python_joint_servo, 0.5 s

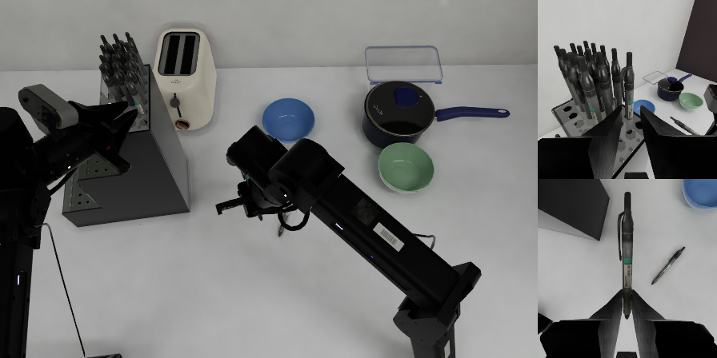R joints 49 114 127 -80 3 29, 303 31 202, 25 27 -93, 36 -92 -17, 10. L joints 7 73 81 -24 44 12, 381 223 373, 76 -61 -23, -63 -78 1, 21. Camera 0 0 902, 44 1 -90, 0 -100 -1
right.servo_j([0.859, 1.985, 2.212, -1.391, 0.053, 0.500])
right.gripper.move(0.010)
left.servo_j([0.119, 1.272, 1.408, -0.423, 0.776, 0.211])
left.gripper.move(0.021)

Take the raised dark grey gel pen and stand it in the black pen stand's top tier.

right.servo_j([0.812, 1.737, 1.978, -1.224, -0.030, 0.235])
right.gripper.move(0.000)
left.servo_j([0.022, 1.096, 1.397, -0.575, 0.701, 0.049])
left.gripper.move(0.026)
